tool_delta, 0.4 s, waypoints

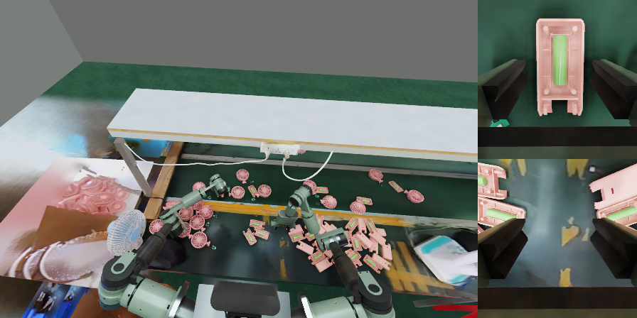R 269 1144 437, -1 100 0, 100 1 -8, 60. L -105 1226 735, 3 94 33, 100 0 -8, 60. Camera 1251, 1 77 64, 100 -2 0

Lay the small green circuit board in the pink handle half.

R500500500500501500501 L479499427509483467501
